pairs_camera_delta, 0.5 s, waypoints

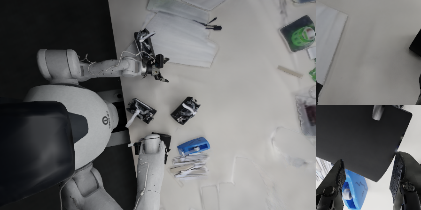R -10 243 859, 4 21 98, -13 -97 22, 56. L 70 -209 821, 96 2 27, 0 100 -6, 120. Camera 1036, 1 -3 -100

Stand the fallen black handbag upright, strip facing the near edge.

R: position x=-59 y=+8 z=+20 rotation rx=-2.9 ry=-13.4 rz=-33.8 grip=-1
